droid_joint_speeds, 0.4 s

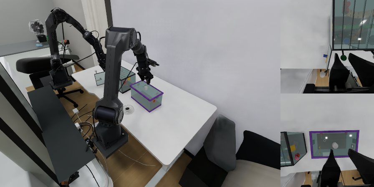R joints 28 116 -78 -10 44 40, 390 -118 187, 23 -1 -97, -8 -100 -1, 47. L joints -10 104 -46 8 26 -17, 310 251 147, 18 0 -98, -1 -100 0, 35. Camera -149 -625 653, 55 57 -61, 72 -69 0

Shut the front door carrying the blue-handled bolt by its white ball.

[0.00, 0.00, 0.00, 0.00, 0.00, 0.00, 0.52, 0.01, -0.13, -0.01, -0.05, 0.16, 0.18, 0.64]
